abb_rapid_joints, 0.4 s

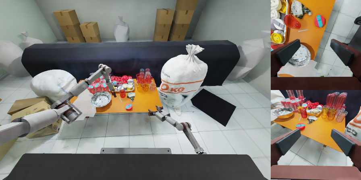R joints 98 -77 -107 -87 34 33 -23, 593 -157 190, 77 41 -50, 47 -88 0, 78. L joints -135 -87 134 -66 -36 93 32, 706 207 265, 5 -13 -99, -94 -34 0, 78. Torso joints 301. Base. Camera 115 -1 950, 68 1 -73, 0 -100 0
T_ROB_R: MoveAbsJ [98.1,-77.1,-107.1,-86.9,34.3,32.8,-22.6], vmax, fine, tool0;
T_ROB_R: g_MoveTo 78.2;
T_ROB_L: MoveAbsJ [-135.3,-86.9,133.7,-66.1,-35.8,92.6,31.6], vmax, fine, tool0;
T_ROB_L: g_MoveTo 77.8;
Set_torso [301.0];
Set_base [0.0,0.0,0.0];

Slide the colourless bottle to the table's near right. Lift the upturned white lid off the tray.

Set_base [16.9,-9.7,0.1];
